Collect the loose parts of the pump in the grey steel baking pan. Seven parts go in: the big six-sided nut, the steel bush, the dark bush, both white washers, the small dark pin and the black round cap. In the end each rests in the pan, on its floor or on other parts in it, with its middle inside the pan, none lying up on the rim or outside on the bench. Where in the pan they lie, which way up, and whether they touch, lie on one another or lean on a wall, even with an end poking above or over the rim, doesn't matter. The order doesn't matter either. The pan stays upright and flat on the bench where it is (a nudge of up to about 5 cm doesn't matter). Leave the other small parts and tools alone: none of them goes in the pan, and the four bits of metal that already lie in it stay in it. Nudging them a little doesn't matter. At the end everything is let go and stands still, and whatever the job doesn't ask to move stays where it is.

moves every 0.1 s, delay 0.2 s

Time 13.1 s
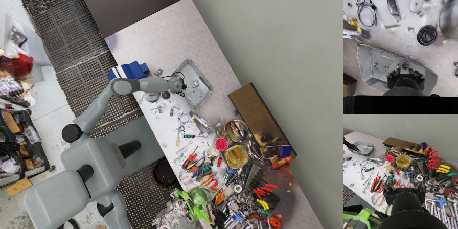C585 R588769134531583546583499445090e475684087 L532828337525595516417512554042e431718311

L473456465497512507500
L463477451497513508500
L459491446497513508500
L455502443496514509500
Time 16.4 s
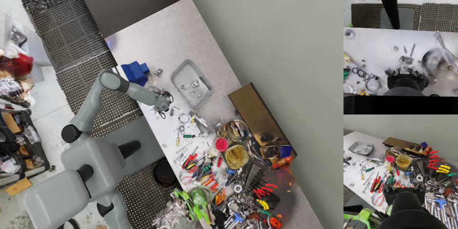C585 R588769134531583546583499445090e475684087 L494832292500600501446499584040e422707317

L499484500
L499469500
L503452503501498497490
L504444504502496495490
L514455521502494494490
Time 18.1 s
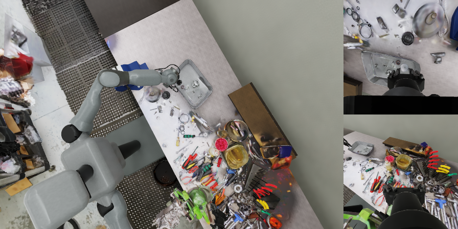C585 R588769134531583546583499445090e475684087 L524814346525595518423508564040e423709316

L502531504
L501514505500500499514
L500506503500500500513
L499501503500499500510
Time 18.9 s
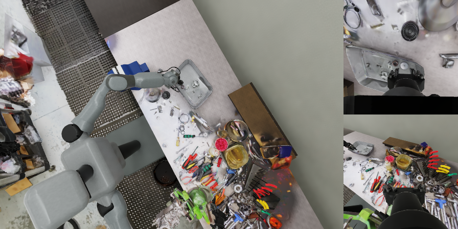C585 R588769134531583546583499445090e475684087 L525827347525595519422509562052e426717315

L494461495500502501465
L485456481499507502475
L473467466498512505492
L463486454498515507500
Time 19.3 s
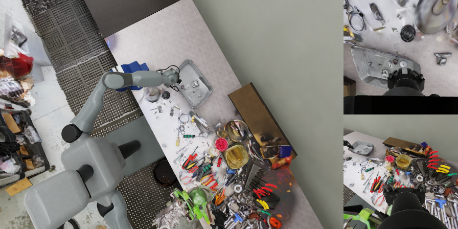C585 R588769134531583546583499445090e475684087 L521816346524595518424507564018e421711317

L460496451498515506500
L457502450497515507500
L457501451497515507500e480481504
L459500451498515507500e483481502
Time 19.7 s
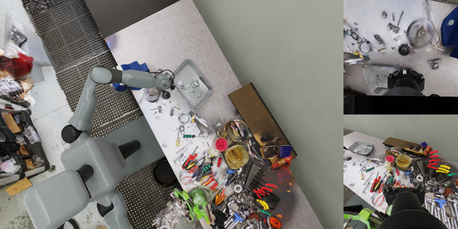C585 R588769134531583546583499445090e475684087 L506813328518598510437503578017e411701321

L457500452498514507500
L457500452498514507500
L457500453498515507500
L458501452498515506500
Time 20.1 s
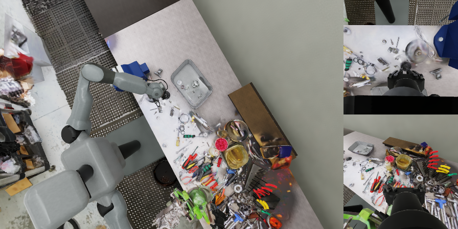C585 R588769134531583546583499445090e475684087 L489813310510599505453500588017e404696323

L457502453498514506500e495486497
L466515462498511505500e504492496
L475526473499508504500
L484528486500504503500
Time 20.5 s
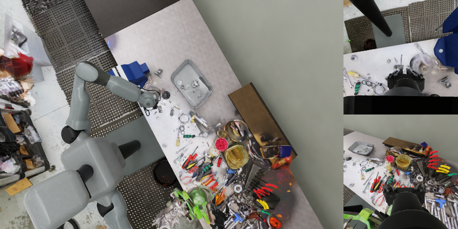C585 R588769134531583546583499445090e475684087 L474814292503600501470500595017e402693323

L493521493
L499510498
L500504500e504497498
Le502495498
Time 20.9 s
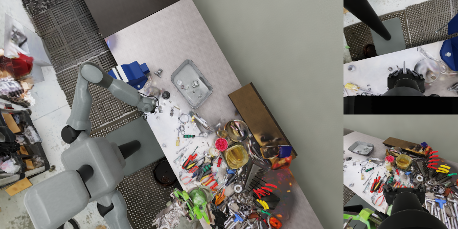C585 R588769134531583546583499445090e475684087 L470823289500600501474499596017e405695322

hold
hold
hold
L501507501
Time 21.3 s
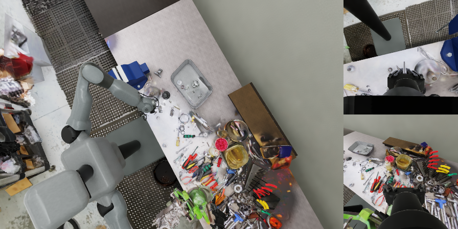C585 R588769134531583546583499445090e475684087 L470823289500600501474499596017e406695322

L501514501
L499518500
L499518499
L499514499e510500496
L499510500e509496495
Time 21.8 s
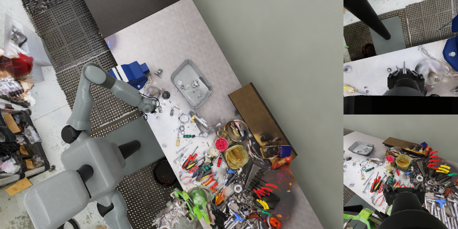C585 R588769134531583546583499445090e475684087 L470829289501600501474499596017e408697321

L500506502
L500505502
L499504500500500500483
L499503499500500500483
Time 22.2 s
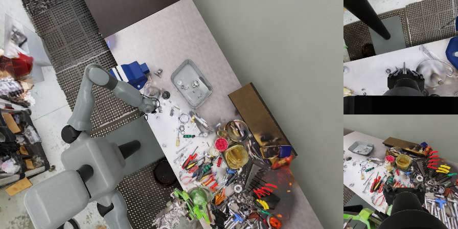C585 R588769134531583546583499445090e475684087 L470832289501600501473499596017e411697320

L499502499500500500490e506493495
L499502499499500500495e507492495
L498500500500500500495
L498498500500500501495
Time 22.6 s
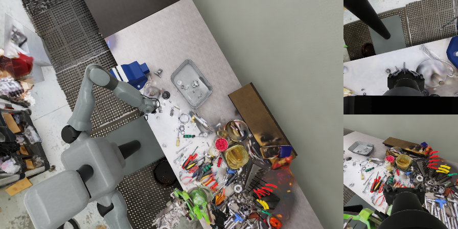C585 R588769134531583546583499445090e475684087 L471832289501600501474499596006e411696320

L498498499
hold
hold
hold
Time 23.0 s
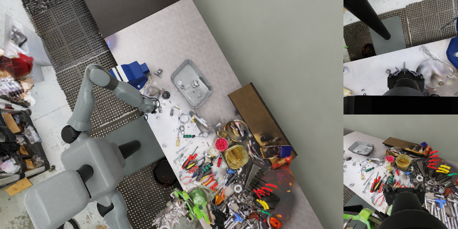C585 R588769134531583546583499445090e475684087 L470832289500600501473499596006e411694319

L500484500
L500468500
L502450500501500498495
L502441499501500497495
L510441506502501495495
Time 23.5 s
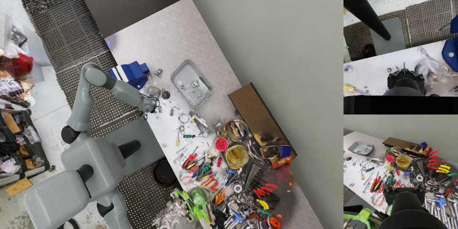C585 R588769134531583546583499445090e475684087 L470821290500600502473498596006e407688318

L517445515504501493495
L530465530505500493495e492481493
L540483539504500493495e506493494
L544496548504499494495
